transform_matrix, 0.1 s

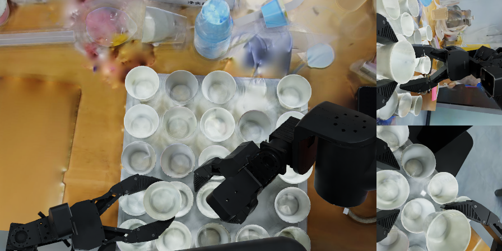R 188 -33 71, -25 40 -88, 83 55 1, 67. L 200 56 116, 17 -96 -24, -98 -17 0, 59. Camera 155 19 1060, 18 -3 -98, -15 -99 0
right matrix: -0.491 0.833 -0.254 0.188 0.733 0.553 0.396 -0.033 0.471 0.008 -0.882 0.071; gripper: 0.067
left matrix: 0.041 -0.985 0.168 0.200 -0.238 -0.173 -0.956 0.056 0.970 -0.001 -0.242 0.116; gripper: 0.059

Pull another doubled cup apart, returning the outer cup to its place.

right matrix: -0.489 0.833 -0.261 0.186 0.733 0.554 0.395 -0.033 0.473 0.002 -0.881 0.070; gripper: 0.061
left matrix: 0.041 -0.985 0.168 0.200 -0.239 -0.173 -0.956 0.056 0.970 -0.001 -0.242 0.117; gripper: 0.052
